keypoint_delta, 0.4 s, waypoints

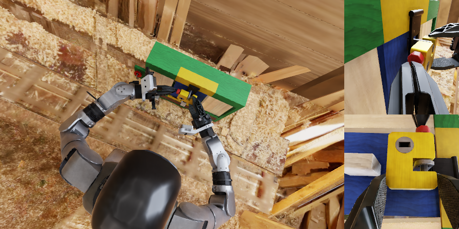R 184 669 211, -40 1 92, -2 -100 0, 50. L 113 652 245, 99 1 11, 11 0 -99, 0. Camera 857, 16 96 23, 99 -16 0

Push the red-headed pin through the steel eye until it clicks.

R500501501496457499498542498 L486499504500498496500498496
